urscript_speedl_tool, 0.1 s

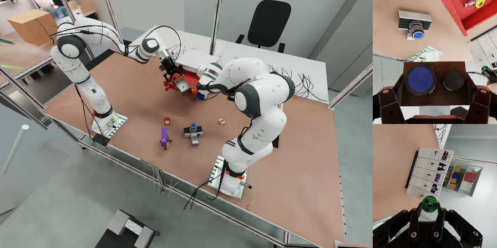R 384 728 745, 87 40 -30, 45 -88 14, 48. L -47 714 881, 52 66 -54, 84 -26 48, 73. Camera 1069, 0 81 59, 100 0 0

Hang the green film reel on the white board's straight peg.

speedl(in_tool([-0.030, -0.048, 0.132, -0.23, -0.10, 0.47]), a=5) # right
rq_move(232) # right
speedl(in_tool([0.000, 0.000, 0.000, 0.00, 0.00, 0.00]), a=5) # left
rq_move(160) # left
